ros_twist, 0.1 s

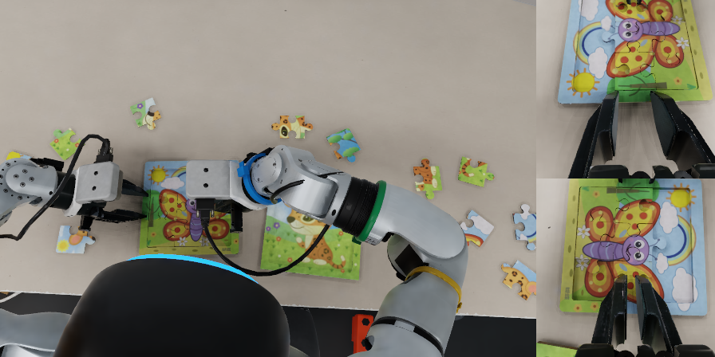R 226 53 23, -11 57 -82, 98 18 -1, 7. L 210 171 16, 11 -74 -67, -99 -15 0, 29. Camera 64 -44 672, 31 4 -95, 14 -99 0

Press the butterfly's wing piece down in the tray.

right_twist: {linear: {x: -0.007, y: -0.010, z: -0.028}, angular: {x: -0.05, y: 0.05, z: -0.06}}
right_gripper: {position: 0.007}
left_twist: {linear: {x: 0.000, y: 0.005, z: 0.001}, angular: {x: 0.00, y: 0.03, z: 0.00}}
left_gripper: {position: 0.030}
